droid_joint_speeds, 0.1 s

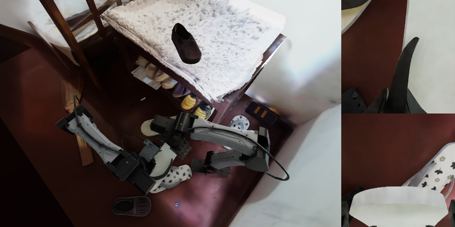R joints 74 72 65 -77 -4 110, 48 -22 167, -4 12 -99, -60 -80 -7, 97. L joints -126 58 45 -76 -33 -95, -4 68 141, 43 -33 -84, -52 -85 6, 15. Camera -154 -14 871, 47 1 -88, 6 -100 2

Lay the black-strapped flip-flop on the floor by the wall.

[0.00, 0.02, -0.04, 0.04, -0.01, -0.01, 0.01, 0.00, 0.00, 0.00, 0.00, 0.00, 0.00, 1.00]
